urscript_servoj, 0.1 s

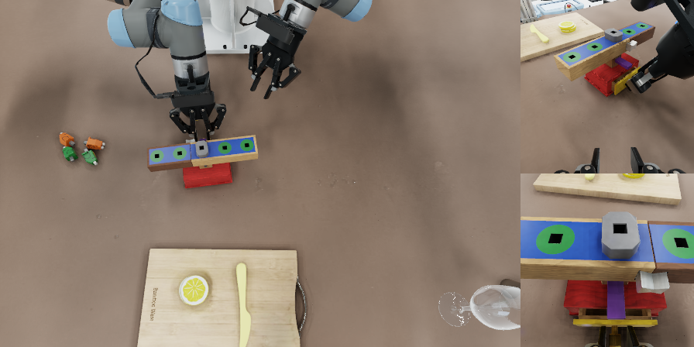R joints 16 -59 93 -72 71 72, 422 -85 30, 51 5 -86, 10 -99 0, 27. L joints -6 -110 -103 -133 -62 -41, 317 64 88, 54 -42 -73, -61 -79 0, 38. Camera 848 10 803, -39 5 -92, 5 100 4
servoj([0.2806, -1.0311, 1.6278, -1.2533, 1.2368, 1.2499]) # right
rq_move(178) # right
servoj([-0.1098, -1.9189, -1.8044, -2.3296, -1.0814, -0.7207]) # left
rq_move(145) # left

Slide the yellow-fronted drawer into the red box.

servoj([0.2882, -1.0232, 1.6192, -1.2494, 1.2426, 1.2459]) # right
rq_move(180) # right
rq_move(146) # left
